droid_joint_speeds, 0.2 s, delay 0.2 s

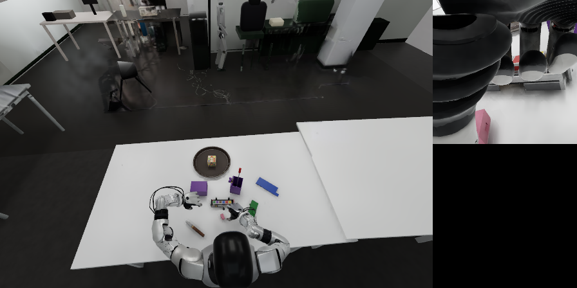R joints -14 -39 50 -36 -32 50 26, 251 -17 44, -14 49 -86, -96 -28 -1, 49, tips -10 -71 134, -10 -134 132, 4 -79 86, 19 -84 84, 33 -87 74. L joints -45 54 -26 34 32 -80 -31, 281 155 115, -1 -1 -100, 25 -97 1, 31, tips -13 75 135, -14 119 134, -1 79 85, 14 83 83, 28 83 77. Camera -73 42 1062, 64 -2 -77, -6 -100 -2

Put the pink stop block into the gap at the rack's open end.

[0.00, 0.01, 0.01, 0.00, -0.01, 0.01, 0.00, 0.37, 0.000, 0.000, 0.000, 0.000, 0.000, 0.000, 0.000, 0.000, 0.000, 0.000, 0.000, 0.000, 0.000, 0.000, 0.000, -0.05, 0.04, -0.09, 0.02, 0.08, 0.00, 0.18, 0.59, 0.000, 0.000, 0.000, 0.000, 0.000, 0.000, 0.000, 0.000, 0.000, 0.000, 0.000, 0.000, 0.000, 0.000, 0.000]
